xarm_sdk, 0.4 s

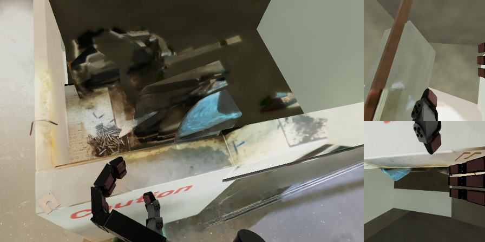R 468 -147 17, 60 16 -78, 72 32 62, 73, tips -29 89 164, -14 166 190, -18 189 166, -16 209 138. L 355 488 87, 79 1 -61, -61 -2 -79, 122, tips -34 -91 164, 69 -223 214, 64 -250 188, 61 -267 155. Camera 289 -115 700, 44 -25 -86, -26 -95 14
right.set_servo_cartesian([468.2, -147.5, 17.3, 141.9, 4.2, 110.5])
right.set_gripper_position(529)
right.move_thumb(-28.8, 89.2, 163.5)
right.move_index(-13.6, 165.5, 190.2)
right.move_middle(-18.4, 189.0, 166.0)
right.move_ring(-16.2, 209.0, 138.3)
left.set_servo_cartesian([354.7, 487.9, 87.2, -127.6, -0.8, -89.0])
left.set_gripper_position(850)
left.move_thumb(-34.3, -91.1, 164.0)
left.move_index(69.1, -222.8, 214.0)
left.move_middle(64.5, -249.8, 188.4)
left.move_ring(61.0, -266.7, 155.0)

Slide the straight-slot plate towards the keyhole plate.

right.set_servo_cartesian([469.1, -147.3, 15.4, 142.0, 4.1, 110.5])
right.set_gripper_position(528)
right.move_thumb(-29.5, 89.3, 162.8)
right.move_index(-13.6, 165.7, 190.3)
right.move_middle(-18.3, 189.1, 166.1)
right.move_ring(-16.1, 209.2, 138.5)
left.move_index(68.7, -222.7, 214.0)
left.move_middle(63.9, -249.6, 188.4)
left.move_ring(60.7, -266.7, 155.0)
